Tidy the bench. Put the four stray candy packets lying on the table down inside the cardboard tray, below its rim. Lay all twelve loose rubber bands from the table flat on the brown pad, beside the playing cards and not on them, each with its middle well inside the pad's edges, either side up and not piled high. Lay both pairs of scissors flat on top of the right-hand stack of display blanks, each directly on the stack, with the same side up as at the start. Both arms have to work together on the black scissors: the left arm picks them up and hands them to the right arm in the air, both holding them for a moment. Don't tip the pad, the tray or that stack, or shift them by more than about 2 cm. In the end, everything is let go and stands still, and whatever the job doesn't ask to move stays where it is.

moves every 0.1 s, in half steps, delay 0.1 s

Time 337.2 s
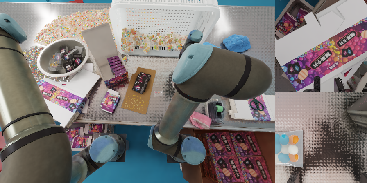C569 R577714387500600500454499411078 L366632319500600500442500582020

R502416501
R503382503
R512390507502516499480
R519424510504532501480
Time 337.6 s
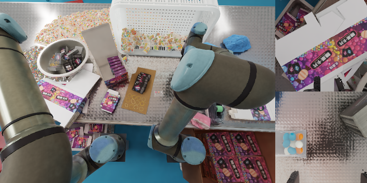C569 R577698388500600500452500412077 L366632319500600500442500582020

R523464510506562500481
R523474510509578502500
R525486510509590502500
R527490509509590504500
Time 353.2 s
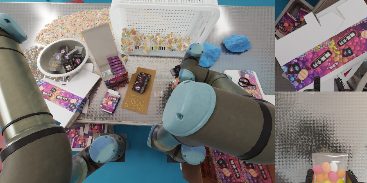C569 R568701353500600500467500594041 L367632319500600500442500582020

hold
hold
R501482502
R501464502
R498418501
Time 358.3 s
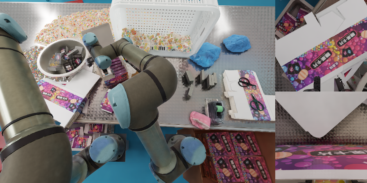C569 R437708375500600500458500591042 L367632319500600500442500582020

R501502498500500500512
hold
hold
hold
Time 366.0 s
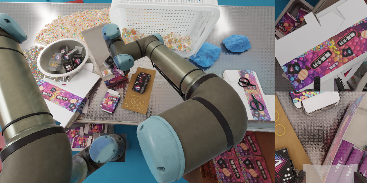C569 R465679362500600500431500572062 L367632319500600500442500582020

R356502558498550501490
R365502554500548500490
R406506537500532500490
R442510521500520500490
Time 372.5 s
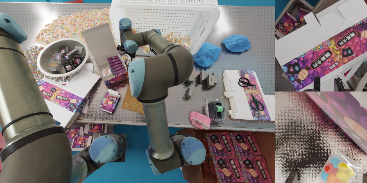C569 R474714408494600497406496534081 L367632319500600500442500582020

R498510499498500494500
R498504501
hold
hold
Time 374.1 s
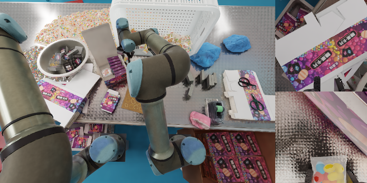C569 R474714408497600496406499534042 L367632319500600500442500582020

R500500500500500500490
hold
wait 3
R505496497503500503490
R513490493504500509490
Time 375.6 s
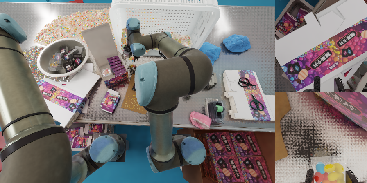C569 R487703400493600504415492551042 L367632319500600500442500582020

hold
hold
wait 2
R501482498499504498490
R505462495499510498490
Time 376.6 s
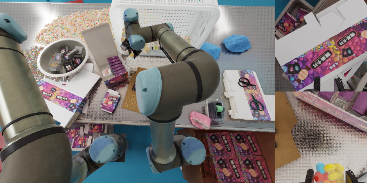C569 R488684396499600501427498568042 L367632319500600500442500582020

R390436436497550497490
R369466435499544498490
R353496435500538500490
R352506439500534500490
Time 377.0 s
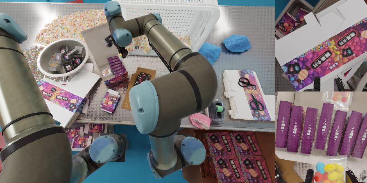C569 R462675383500600500452500588042 L367632319500600500442500582020

R354518447500520500490
R358526456498508501490
R395524469
R427518480
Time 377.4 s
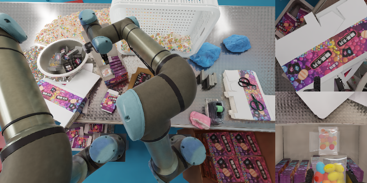C569 R440678376500600500458500591042 L367632319500600500442500582020

R469510492
R485506498
hold
hold
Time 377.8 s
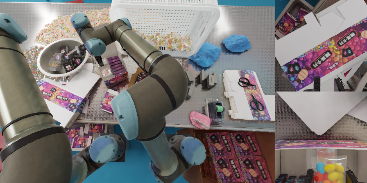C569 R436679375500600500458500591042 L367632319500600500442500582020

R498516501
R498530501
R500548500
R499558498
R499564498
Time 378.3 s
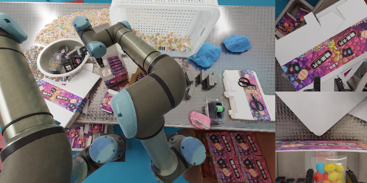C569 R436686375500600500458500591042 L367632319500600500442500582020

R500564500
R500558500
R500554500
R499544498
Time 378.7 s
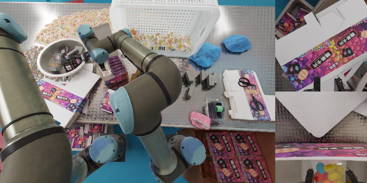C569 R436697375500600500458500591042 L367632319500600500442500582020

R501538498
R501522498500500500514
R500510500500500500512
R500502500500500500512
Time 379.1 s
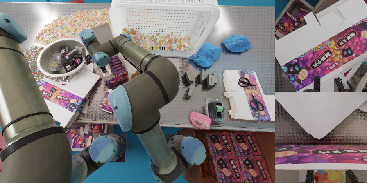C569 R436700375500600500458500591052 L367632319500600500442500582020

hold
hold
hold
R500486500
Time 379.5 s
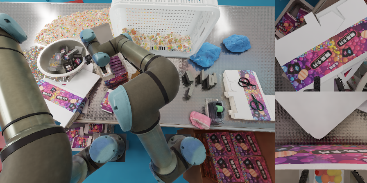C569 R436700375500600500458500591054 L367632319500600500442500582020

R500470500
R500424500
R498390501
R504364499
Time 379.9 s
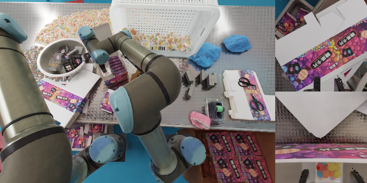C569 R436687374500600499458501591054 L367632319500600500442500582020

R511360495
R540380477
R565406464
R567448464
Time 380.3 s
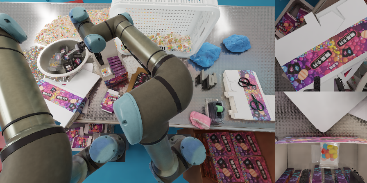C569 R444667370500600500458500591054 L367632319500600500442500582020

R549468475
R524488488
R509492496
hold
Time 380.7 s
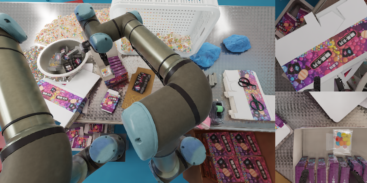C569 R448665368500600500458500591054 L367632319500600500442500582020

hold
hold
hold
hold
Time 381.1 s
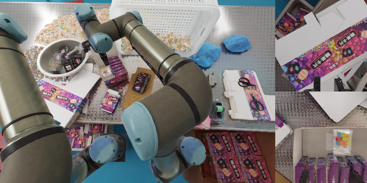C569 R448665368500600500458500591054 L367632319500600500442500582020

hold
hold
hold
hold
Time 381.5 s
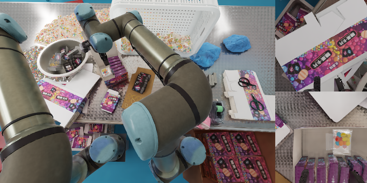C569 R448665368500600500458500591054 L367632319500600500442500582020

hold
hold
hold
hold
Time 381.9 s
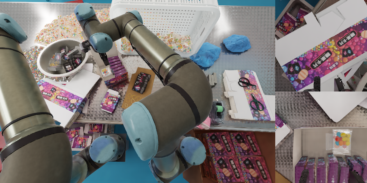C569 R448665368500600500458500591054 L367632319500600500442500582020

done
